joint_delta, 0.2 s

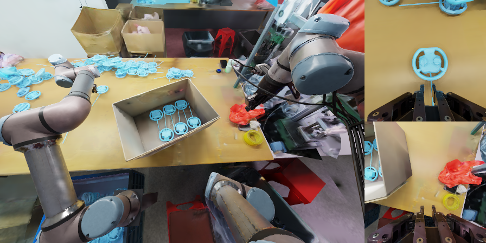R joints 65 -108 102 -84 -90 142, 380 -330 353, 0 0 -100, 24 -97 0, 20. L joints 109 -29 38 -109 -94 206, 812 710 64, 17 -1 -99, -11 -99 -1, 20. Camera 75 18 755, 51 -5 -86, -5 -100 3

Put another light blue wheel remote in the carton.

R500500500500500500499 L499494522484498483516
